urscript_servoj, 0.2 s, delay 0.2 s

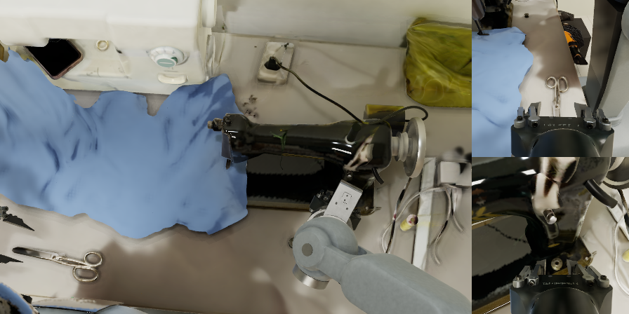R joints -38 19 -48 118 103 6 59, 376 -349 25, 51 -21 -84, -39 -92 -1, 36. L joints 7 -1 77 -109 -27 -16 45, 216 231 86, -10 -70 -71, -99 14 0, 59. Camera 45 -173 1190, 32 3 -95, 9 -100 0
servoj([-0.6690, 0.3371, -0.8319, 2.0519, 1.7918, 0.1057, 1.0280]) # right
rq_move(165) # right
servoj([0.1268, -0.0162, 1.3494, -1.8940, -0.4698, -0.2808, 0.7937]) # left
rq_move(108) # left

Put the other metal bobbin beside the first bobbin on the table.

servoj([-0.6740, 0.3438, -0.8368, 2.0460, 1.7834, 0.1103, 1.0285]) # right
rq_move(238) # right
rq_move(105) # left
